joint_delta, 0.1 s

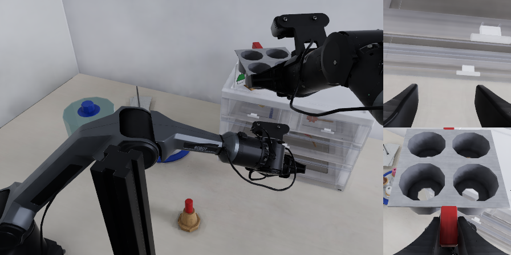R joints 22 76 -75 1 43 -1, 337 -100 352, 67 39 -63, 51 -86 0, 15. L joints -60 141 -111 48 51 -88, 414 -101 74, 68 3 -74, 8 -100 3, 52. Camera -199 -140 657, 72 30 -62, 38 -93 0

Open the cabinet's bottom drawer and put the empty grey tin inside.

R500500500499500500485 L479553405507531529499
